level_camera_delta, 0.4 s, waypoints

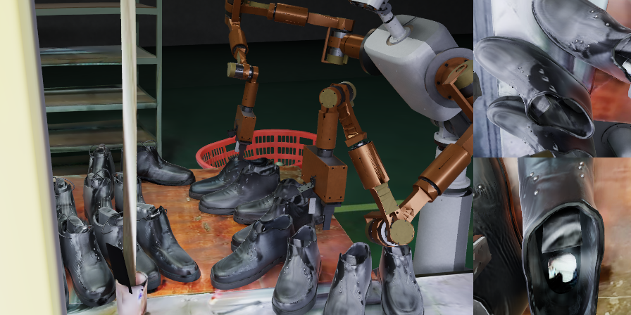R 8 691 2034, -18 98 -2, -12 0 99, 84. L 192 604 1316, -5 100 -1, -25 0 97, 84. Camera 847, 0 33 94, 100 0 0

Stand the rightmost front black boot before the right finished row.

R499550501500499500499 L500500500
